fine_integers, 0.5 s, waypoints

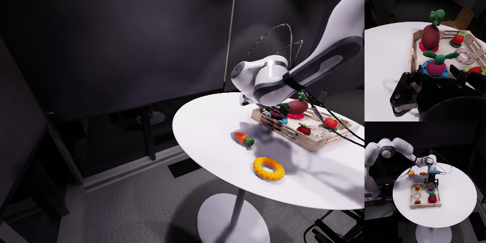R 626 -138 47, -19 -75 -64, -98 19 7, 88. Camera 275 565 378, 77 -40 -49, -47 -88 -3
62615,-13774,4667,15195,-17922,6390,8768

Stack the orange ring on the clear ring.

63198,-10888,7130,15173,-18034,6325,7653
